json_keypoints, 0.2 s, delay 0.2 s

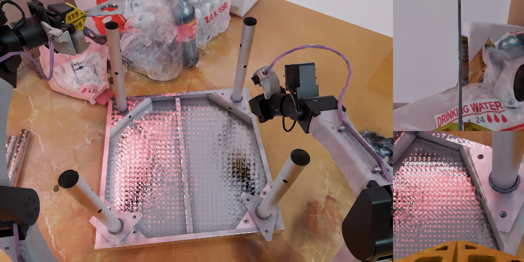R 479 -169 209, 59 47 -65, 56 -82 -9, 0. L 528 252 459, 71 -69 -12, -18 -1 -98, 2. Camera -17 -5 831, 54 0 -84, 0 -100 0
{"right": {"points": [408.4, -225.4, 287.6, 473.7, -160.4, 210.1, 484.9, -176.8, 208.3]}, "left": {"points": [442.0, 334.6, 474.0, 525.7, 251.7, 448.4, 529.6, 251.9, 470.1]}}

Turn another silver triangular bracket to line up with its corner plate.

{"right": {"points": [377.1, -206.0, 332.2, 429.2, -132.5, 252.3, 442.8, -147.1, 250.3]}, "left": {"points": [448.9, 335.1, 464.1, 530.8, 250.3, 439.6, 541.1, 258.2, 454.8]}}
